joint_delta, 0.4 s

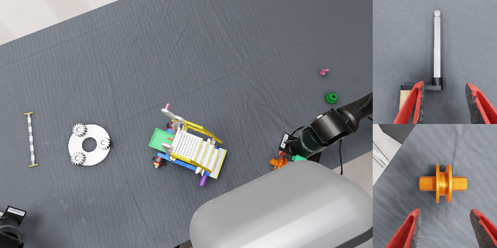R joints 12 115 -24 -25 -84 -37, 173 -253 92, -11 13 -98, 78 63 -1, 49. L joints -9 98 -64 58 62 -98, 371 571 59, 41 35 -84, 64 -77 -1, 37. Camera 217 68 923, 21 -10 -97, -44 -90 0

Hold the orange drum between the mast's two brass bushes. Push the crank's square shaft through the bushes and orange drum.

R500500500500500500499 L511501490512487483501
